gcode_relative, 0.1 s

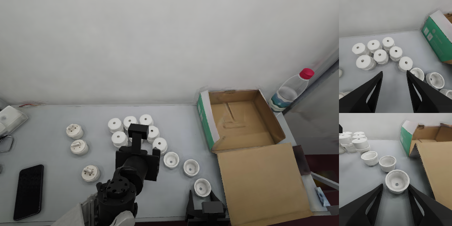R 353 -214 16, 90 -1 -43, 0 -100 1, 58. L 464 -49 98, 72 -12 -69, -15 -99 2, 57. Camera 291 -103 565, 54 -4 -84, -3 -100 3

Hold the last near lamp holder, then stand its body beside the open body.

T1 G91 G1 X-5.0 Y1.2 Z4.6 A0.0 B0.0 C0.0 S59.1
T2 G91 G1 X-1.6 Y-7.8 Z-0.6 A-0.4 B-0.6 C-1.5 S58.1
